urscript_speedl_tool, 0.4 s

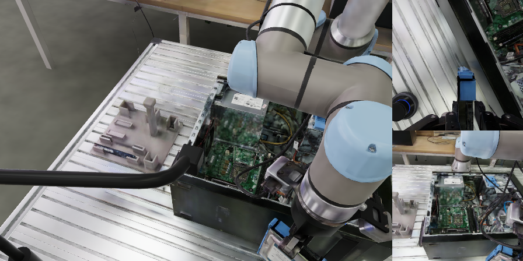R 181 545 205, 0 100 1, 72 -1 70, 26. Camera 721, 0 76 65, 100 0 0

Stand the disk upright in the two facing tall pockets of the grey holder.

speedl(in_tool([0.001, -0.001, -0.250, 0.00, 0.00, 0.00]), a=5)
rq_move(255)
